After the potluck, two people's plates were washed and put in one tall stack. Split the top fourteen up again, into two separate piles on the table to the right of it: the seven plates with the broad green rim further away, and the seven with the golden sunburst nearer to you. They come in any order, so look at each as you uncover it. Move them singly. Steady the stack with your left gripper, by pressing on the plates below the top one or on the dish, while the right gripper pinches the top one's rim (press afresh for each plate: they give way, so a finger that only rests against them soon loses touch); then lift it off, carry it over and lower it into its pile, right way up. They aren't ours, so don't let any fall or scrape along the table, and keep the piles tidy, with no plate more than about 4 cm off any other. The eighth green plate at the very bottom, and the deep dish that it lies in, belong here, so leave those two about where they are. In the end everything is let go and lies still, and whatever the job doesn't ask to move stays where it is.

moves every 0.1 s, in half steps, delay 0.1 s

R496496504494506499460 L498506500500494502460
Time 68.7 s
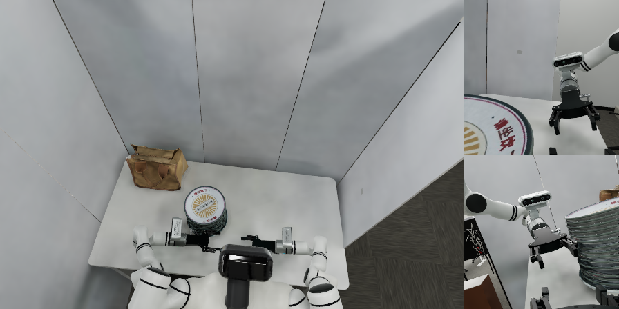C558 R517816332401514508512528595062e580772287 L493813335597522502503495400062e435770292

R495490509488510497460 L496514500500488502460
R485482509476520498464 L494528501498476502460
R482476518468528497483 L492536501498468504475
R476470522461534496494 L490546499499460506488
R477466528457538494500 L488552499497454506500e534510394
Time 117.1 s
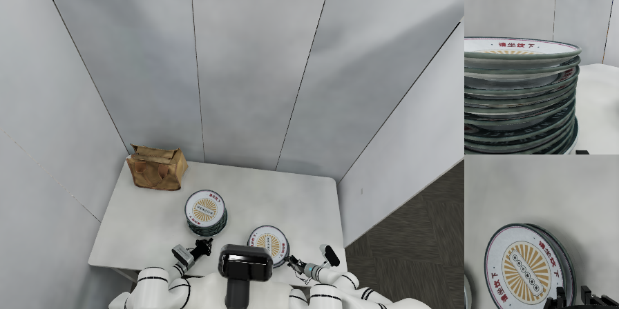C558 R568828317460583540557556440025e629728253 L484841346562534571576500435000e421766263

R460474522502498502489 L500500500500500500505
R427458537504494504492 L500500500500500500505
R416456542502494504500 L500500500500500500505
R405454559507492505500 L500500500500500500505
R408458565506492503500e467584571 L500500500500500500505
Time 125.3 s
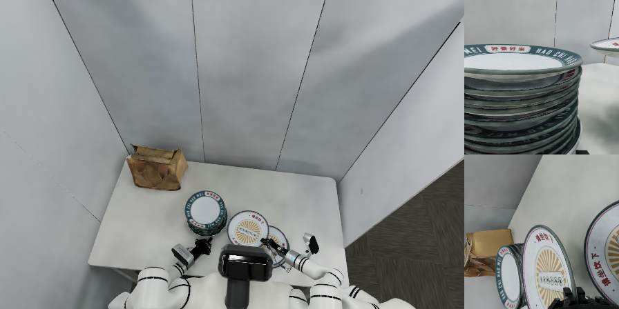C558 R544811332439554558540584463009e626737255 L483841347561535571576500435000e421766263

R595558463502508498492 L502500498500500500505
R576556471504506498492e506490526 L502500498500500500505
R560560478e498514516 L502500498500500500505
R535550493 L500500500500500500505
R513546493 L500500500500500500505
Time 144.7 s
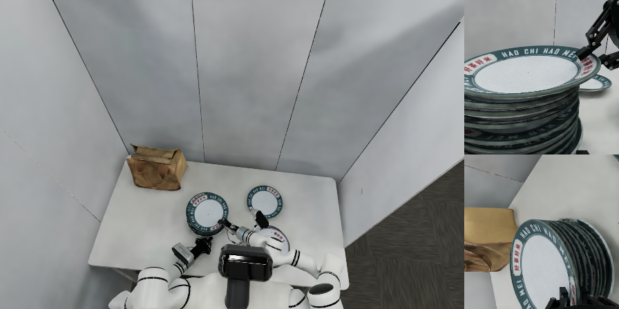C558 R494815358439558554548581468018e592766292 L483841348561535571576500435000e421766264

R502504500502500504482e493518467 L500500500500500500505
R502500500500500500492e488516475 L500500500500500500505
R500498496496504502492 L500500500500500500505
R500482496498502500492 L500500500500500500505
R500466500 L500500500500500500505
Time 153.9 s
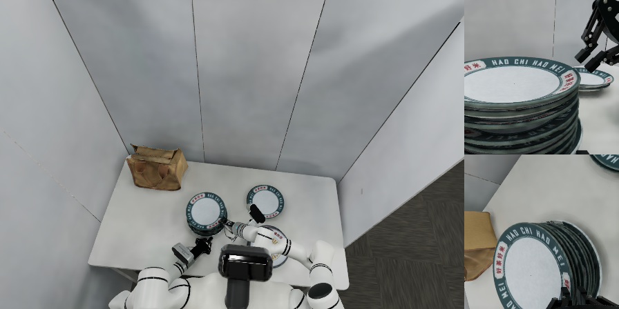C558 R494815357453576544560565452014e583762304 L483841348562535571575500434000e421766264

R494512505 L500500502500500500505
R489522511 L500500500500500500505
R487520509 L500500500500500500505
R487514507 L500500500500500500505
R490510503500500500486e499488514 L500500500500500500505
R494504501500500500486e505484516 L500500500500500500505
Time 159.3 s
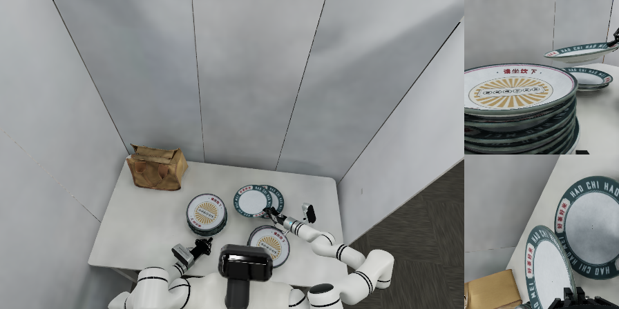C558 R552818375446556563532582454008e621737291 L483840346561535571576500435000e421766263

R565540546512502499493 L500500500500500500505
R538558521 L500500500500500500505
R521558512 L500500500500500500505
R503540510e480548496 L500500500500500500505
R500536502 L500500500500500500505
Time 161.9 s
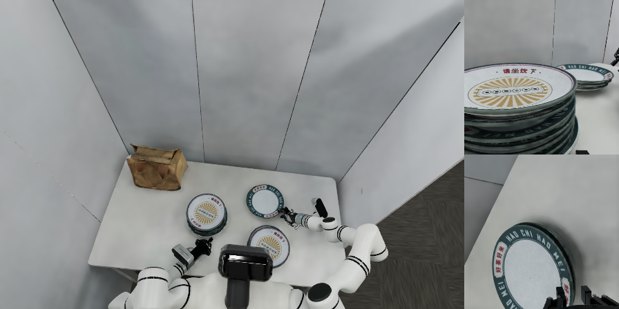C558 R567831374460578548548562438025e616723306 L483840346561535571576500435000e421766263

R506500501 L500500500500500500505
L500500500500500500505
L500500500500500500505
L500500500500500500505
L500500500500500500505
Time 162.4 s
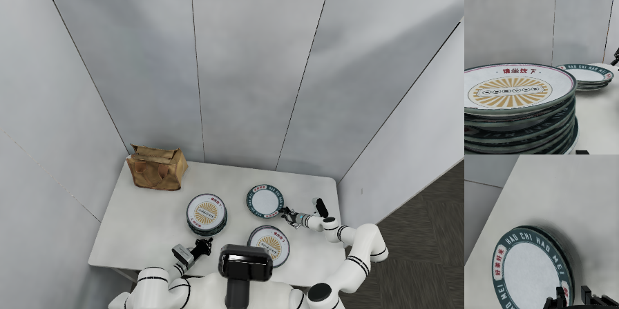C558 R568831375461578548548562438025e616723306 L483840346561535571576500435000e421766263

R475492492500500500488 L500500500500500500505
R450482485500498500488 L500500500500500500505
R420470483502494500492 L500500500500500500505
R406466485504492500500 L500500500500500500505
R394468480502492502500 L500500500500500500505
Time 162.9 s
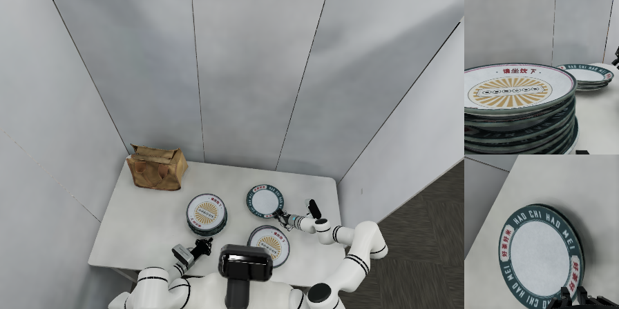C558 R554826371459578547550562440014e614722308 L483840346561535571576500435000e421766263

R393476478502492500500 L500500500500500500505
R389478476502490500500e481542510 L500500500500500500505
R389480476502490502500e480560504 L500500500500500500505
R394498460494498505500 L500500502500500500505
R388494464498492502500 L500500504500500500505
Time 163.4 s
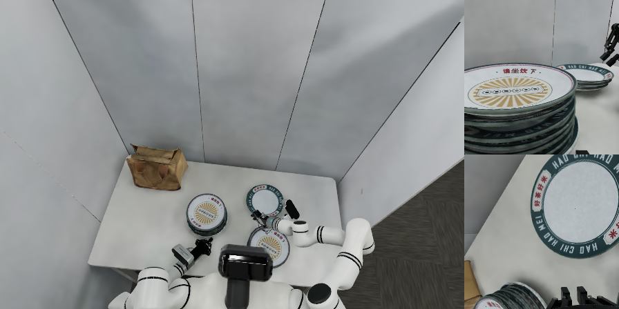C558 R527821365457577546554563444014e606728313 L483840346561535571576500435000e421766263

R385488469500490500500 L499500506500500500505
R385486473502490500500e437562516 L497502506500500500505
R393488472500490502500e440566506 L496502504500500500505
R412502466496496502500 L498500504500498500505
R434500480 L498498504500498500505
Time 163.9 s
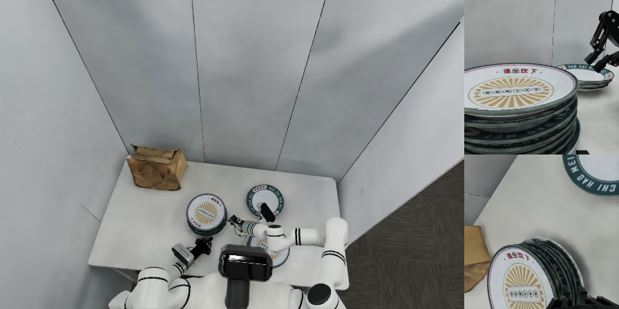C558 R502818359454577543558564449014e593739317 L483841347561535571576500434000e421766264

R445496487 L498498504500500500505
R471498495 L498500502500500500505
R486498497 L498500502500500500505
R498498502 L498502500500500500505
R498498502 L500500500500500500505
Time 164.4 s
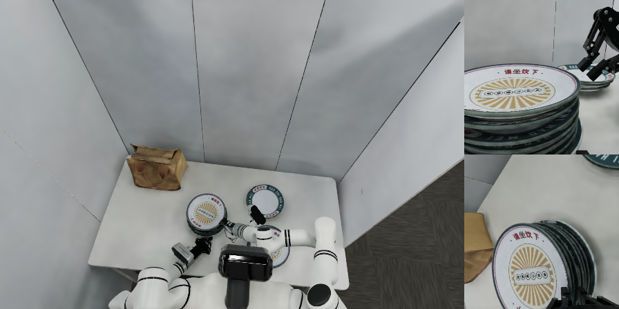C558 R495818357453577543558564450014e586742319 L483841348562535571575500434000e421766264

L500500500500500500505
L500500502500500498505
L500500500500500500505
L500500500500500500505
L500500500500500500505
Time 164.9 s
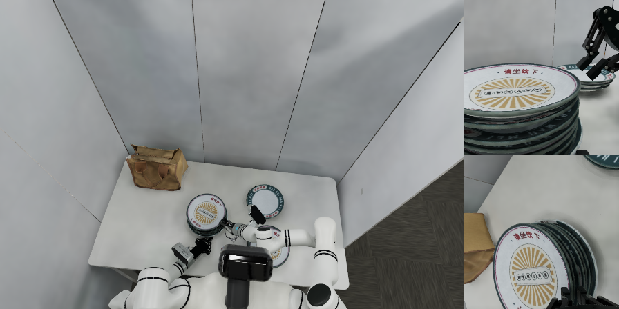C558 R495818357453577543558564450014e586742319 L483840348562535571575500434000e421766264

L500500500500500500505
L500500500500500500505
L500500500500500500505
R493512507 L500500500500500500505
R485522513 L500500500500500500505
R485522507 L500500500500500500505
R486516503 L500500500500500500505
R494512503498500500486 L500500500500500500505
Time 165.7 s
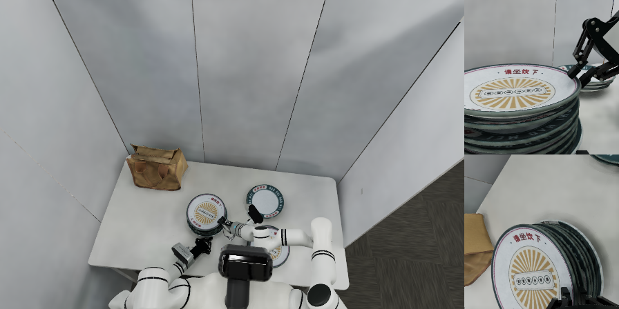C558 R492822360453577544558564449014e583744319 L483840348562534571575500434000e421766264

R498506500498500500486 L500500500500500500505
R500504498500500500492 L500500500500500500505
R500504498500500500492 L500500500500500500505
R505496493500500500492 L500500500500500500505
R509488491 L500500500500500500505
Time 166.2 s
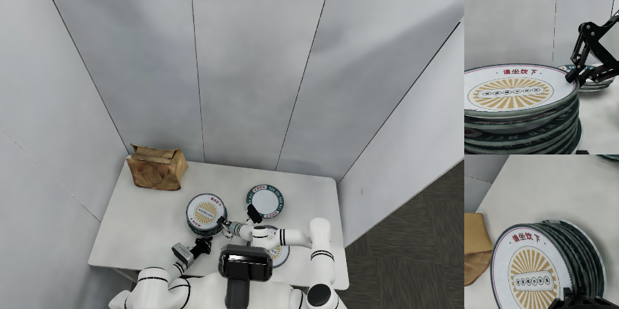C558 R492822359452577543557564449008e583744319 L483840348562534571575500434000e421766264

R515486489 L500500500500500500505
R519486486 L500500500500500500505
R521492486 L500500500500500500505
R521496488 L500500500500500500505
R514500495500500498514e513510491 L500500500500500500505
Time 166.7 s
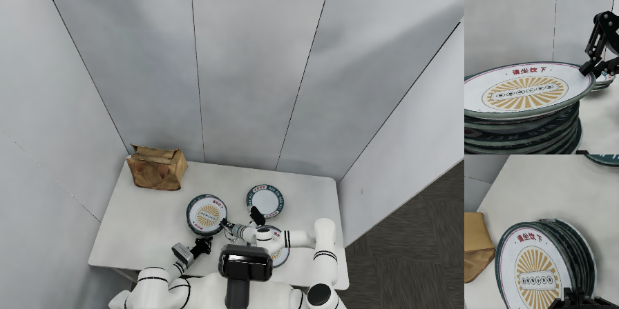C558 R495819356452576543557565449007e586744318 L483840348562534571575500434000e421766264

R506504499500500498512e503510494 L500500500500500500505
R500504498500502502509 L500500500500500500505
R500502500 L500500500500500500505
R496506500509498511500 L500500500500500500505
R492508505518498522500 L500500500500500500505
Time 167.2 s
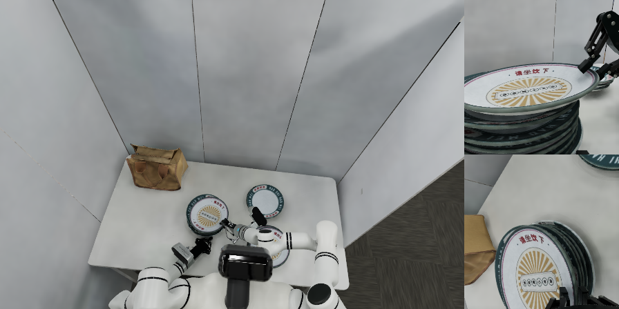C558 R495819357449573547555569453018e589749312 L483840348562534571575500434000e421766264

R494514503520500524500e535590402 L500500500500500500505
R492512505520500524500e511622344 L500500500500500500505
R494512497507502515482 L500500500500500500505
R497512486495506511481 L500500500500500500505
R495498494500500502491 L500500500500500500505
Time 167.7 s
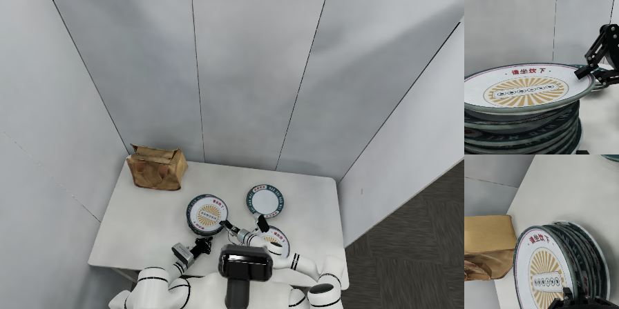C558 R494821358440558555543582462009e593766291 L483840348562534571575500434000e421766264

R498494498500500500492e492514479 L500500500500500500505
R498478498500500500492e492514479 L500500500500500500505
R495464494 L500500500500500500505
R492472497 L500500500500500500505
R496488500 L500500500500500500505
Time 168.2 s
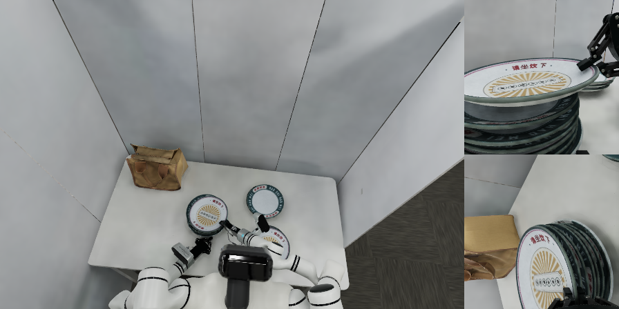C558 R494817358440558555544581462009e592768289 L483840348562534571575500434000e421766264

R500496500 L500500500500500500505
R498494500 L500500500500500500505
R496494500 L500500500500500500505
R496492500 L500500500500500500505
R496494500 L500500500500500500505
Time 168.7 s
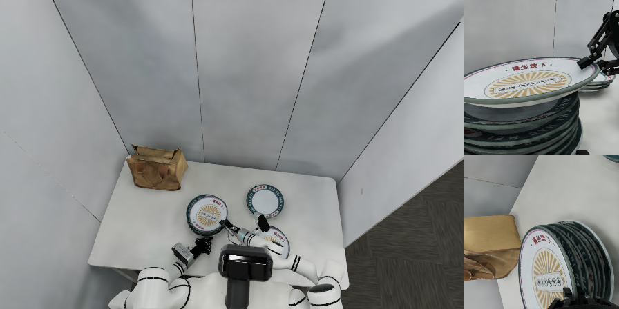C558 R494817358440558555544581462009e592768289 L483840348562534571575500434000e421766264

R498496500 L500500500500500500505
L500500500500500500505
L500500500500500500505
L500500500500500500505
R510480495 L500500500500500500505
R519462490 L500500500500500500505
R548460479 L500500498500500500505
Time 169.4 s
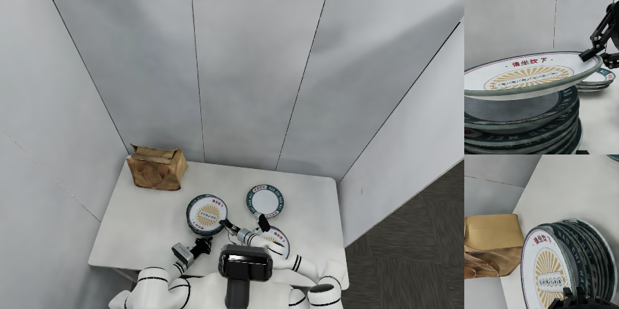C558 R495812357439557555543582463009e596766286 L483840348562534571575500434000e421766264

R575464467500502500492e552496435 L501500494500500500505
R595476461500506500492e559494406 L501500492500500500505
R596488453496508502492 L503500492500500500505
R598498453 L503500494500500500505
R600506454500502498492e563448404 L504500496500500500505
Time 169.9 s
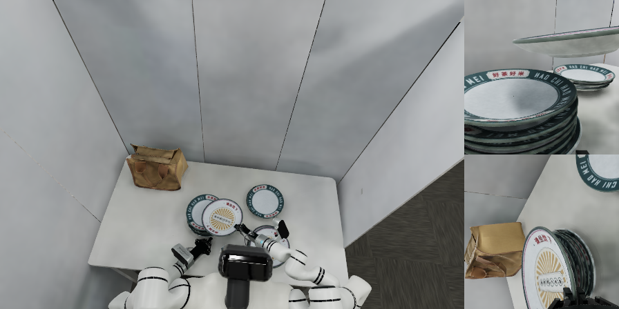C558 R515803347439555557540584463009e610760270 L483840347561535571576500435000e421766263

R600520452500504498492e553440399 L502500498500500500505
R596524451498506502492 L502500498500500500505
R596530451500504500492 L502500498500500500505
R598536453 L502500498500502500505
R598538453498504500492 L502500500500502500505
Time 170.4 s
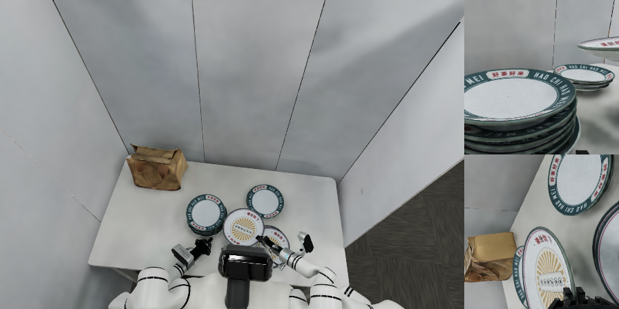C558 R539809335440554559539584463009e623743253 L483841346561535571576500435000e421766263

R596534457 L500500500502500500505
R592538457502504500492 L500500498500500500505
R589540460 L500500500500500500505
R563546466e505492516 L500500500500500500505
R542548480e500514520 L500500500500500500505
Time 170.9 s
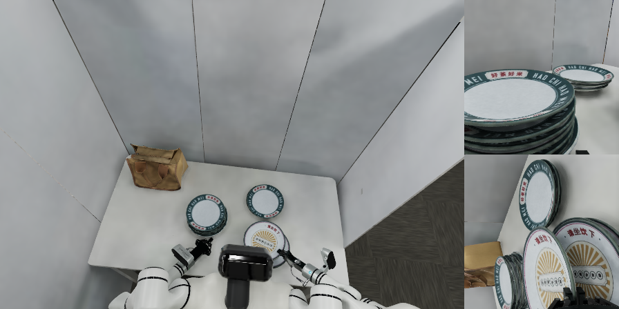C558 R561820323441554560539584463009e628731250 L483841346561535571576500435000e421766263

R522538498 L502498500500500500505
R504530500 L500500500500500500505
R496520500 L500502500500500500505
R498514500 L500502500500500500505
R498506500498502500514 L502498502500500500505
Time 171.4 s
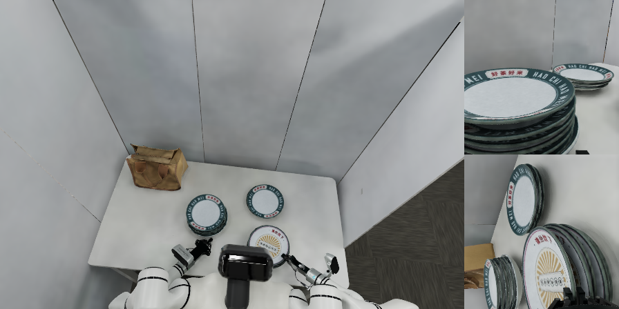C558 R563826323441552561538585464009e627734253 L483841346561534571576500435000e421766263

R498500500496502496507 L500500500500500500505
R500494500487500487513 L498500500500500500505
R506494499478500480507 L498502500500500500505
R514496495478500478507 L500500500500500500505
R517502488478502476500 L500500500500500500505
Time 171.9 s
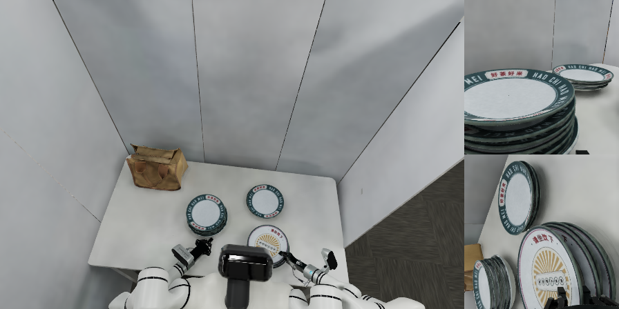C558 R562824324447565555546576454024e629729253 L483841346561534571576500435000e421766263

R520504482478502478500 L500498500500500500505
R520502476480502482500 L500500500500500500505
R532498473487500487500 L500500500500500500505
R535494467493500495500 L500500500500500500505
R528498477 L500500500500500500505
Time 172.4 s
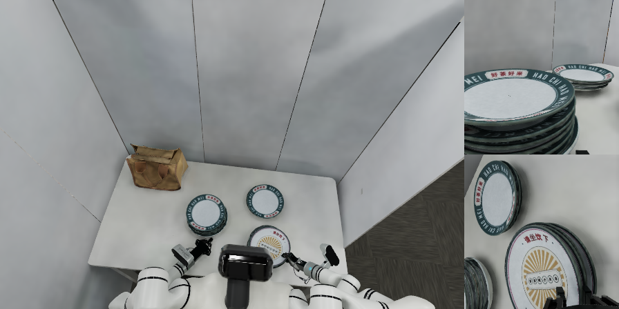C558 R567822319456577546554564446025e630722253 L483841346561534571576500435000e421766263

R513504487 L500500500500500500505
R507506493 L500500500500500500505
R508506495 L500500500500500500505
R508508495 L500500500500500500505
R508508495 L500500500500500500505
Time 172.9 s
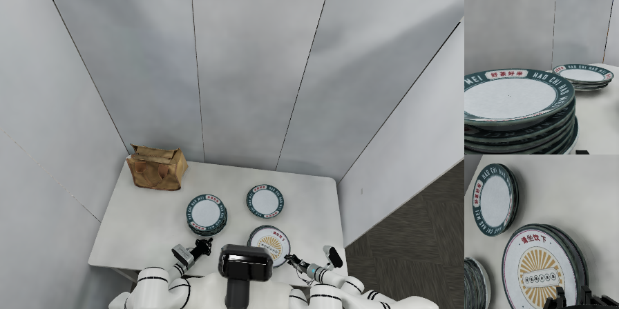C558 R568822318456577546555564445025e630719253 L483841346561534571576500435000e421766263

R506506497 L500500500500500500505
R502502498 L500500500500500500505
L500500500500500500505
L500500500500500500505
L500500500500500500505
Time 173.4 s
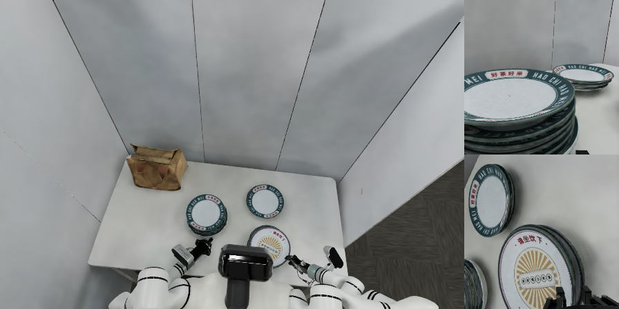C558 R569822318457578546555563445025e630720253 L483841346561534571576500435000e421766263

L500500500500500500505
R477494512500500500488 L500500500500500500505
R454486522500500500488 L500500500500500500505
R425480535500498502492 L500500500500500500505
R412480542 L500500500500500500505
R401480558502496502500 L500500500500500500505
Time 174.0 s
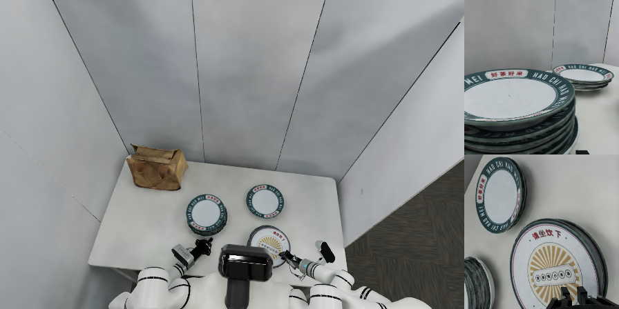C558 R556819325457578545555562444014e627732256 L483841346561534571576500435000e421766263

R402486565502494504500 L500500500500500500505
R397490556502494504500e442612566 L500500500500500500505
R395494540e425612553 L500500500500500500505
R391500534 L500500500500500500505
R394502548502496504500 L500500500500500500505
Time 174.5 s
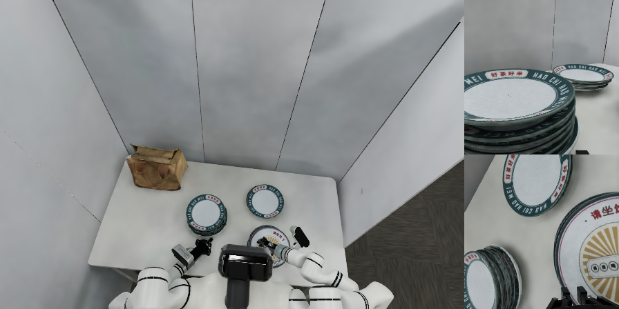C558 R533818337456578544556562446014e614756272 L483841346561534571576500435000e421766263

R394502550502494504500 L500500502500500500505
R394502550502494504500e405550561 L500500504500500500505
R396502548e401542554 L501500506500500500505
R394502544 L499500506500500500505
R405500541 L497500506500500500505
